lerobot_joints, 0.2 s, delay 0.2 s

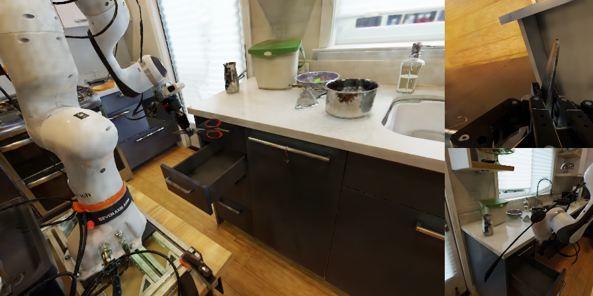R joints 9 5 20 -140 -36 124 76, 407 120 -21, 2 -50 -87, 36 81 -46, 6. Camera -94 -567 377, 61 61 -51, 65 -75 -14
{"j1.pos": 8.7, "j2.pos": 4.6, "j3.pos": 20.3, "j4.pos": -139.7, "j5.pos": -35.6, "j6.pos": 124.3, "j7.pos": 75.6, "grip.pos": 7}

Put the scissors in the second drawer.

{"j1.pos": 11.8, "j2.pos": 30.5, "j3.pos": 13.7, "j4.pos": -131.0, "j5.pos": -51.5, "j6.pos": 135.1, "j7.pos": 94.3, "grip.pos": 0}
